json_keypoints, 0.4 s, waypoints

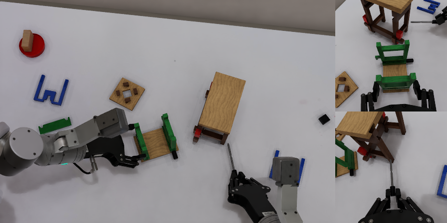R 400 -79 45, 67 40 -62, 28 -92 -29, 9. L 436 145 70, 36 -68 -64, -89 -46 -2, 61. Camera 188 36 993, 33 5 -94, 16 -99 0
{"right": {"points": [319.6, -127.5, 120.0, 396.3, -65.9, 49.7, 404.4, -92.7, 41.2]}, "left": {"points": [392.6, 226.7, 146.6, 399.9, 126.9, 68.9, 472.0, 164.0, 70.4]}}

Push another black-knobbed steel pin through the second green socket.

{"right": {"points": [263.3, -26.8, 93.7, 329.5, 53.7, 33.3, 337.2, 37.8, 23.9]}, "left": {"points": [392.6, 226.8, 146.7, 418.1, 136.5, 69.3, 453.8, 154.8, 70.0]}}
